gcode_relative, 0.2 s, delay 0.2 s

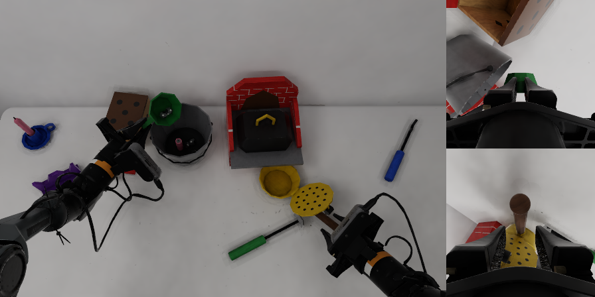R 303 -236 63, 67 29 -68, -68 61 -41, 35. L 516 177 133, 87 -45 -22, 45 49 75, 11. Camera 143 -3 776, 44 0 -90, 0 -100 0

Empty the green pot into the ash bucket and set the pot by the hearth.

T1 G91 G1 X0.0 Y0.0 Z0.0 A0.0 B0.0 C0.0 S35.5
T2 G91 G1 X0.0 Y-2.5 Z1.9 A6.5 B-3.9 C-3.7 S0.0
